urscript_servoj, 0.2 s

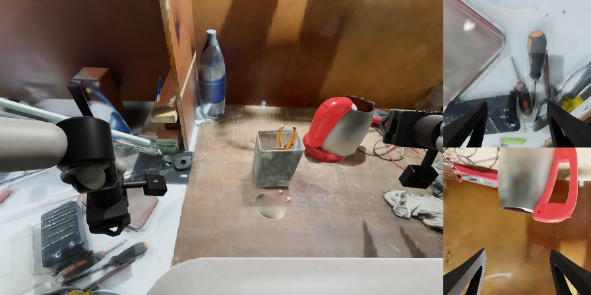R joints -90 97 -105 -128 -90 1 -30, 432 -326 260, 83 -17 -54, 17 98 -5, 62. L joints -88 74 -108 -127 29 59 -34, 279 289 120, -8 15 -98, -92 -38 2, 57. Torso joints 650. Base. Camera 66 61 566, 70 0 -72, 0 -100 0
servoj([-1.5651, 1.6887, -1.8343, -2.2321, -1.5633, 0.0210, -0.5310]) # right
rq_move(80) # right
servoj([-1.5426, 1.2947, -1.8796, -2.2121, 0.5083, 1.0304, -0.5860]) # left
rq_move(94) # left
set_torso([0.650])
set_base([0.000, 0.000, 0.0000])

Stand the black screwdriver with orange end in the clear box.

rq_move(77) # right
servoj([-1.4993, 1.2815, -1.8536, -2.2243, 0.5721, 1.0746, -0.4929]) # left
rq_move(129) # left
set_base([0.000, 0.000, -0.0009])
